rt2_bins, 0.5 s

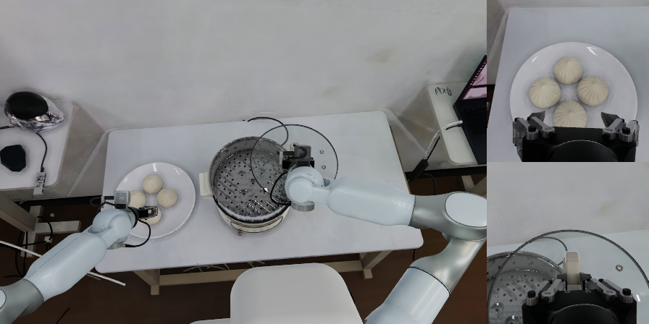R 589 -170 309, 70 -9 -70, -13 -99 0, 20. L 520 353 135, 50 -4 -87, -7 -100 0, 90. Camera 0 18 1390, 47 -2 -88, -8 -100 -2

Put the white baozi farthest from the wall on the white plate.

0 124 184 128 128 129 135 255 128 128 128 128 128 128 1
